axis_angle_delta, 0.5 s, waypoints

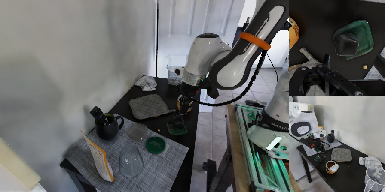R 362 29 99, 15 -1 -99, -11 99 -2, 73. Camera 309 569 530, 34 -76 -55, -92 -39 -3

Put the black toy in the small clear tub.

position: 0.7 -0.2 -5.4; rotation: 0.20 0.06 -0.98 8.4; gripper: 7.4
